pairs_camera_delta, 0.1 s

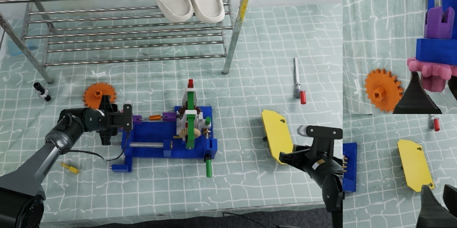R 325 89 721, 10 -20 97, 99 10 -8, 22. L -170 18 894, 21 2 98, 0 100 -2, 42. Camera 899, -1 -43 -90

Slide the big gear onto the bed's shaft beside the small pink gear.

R: position x=+0 y=+0 z=+0 rotation rx=-0.1 ry=+0.1 rz=+0.0 grip=+1 | L: position x=-18 y=-3 z=-30 rotation rx=+1.8 ry=-4.2 rz=-4.3 grip=+1
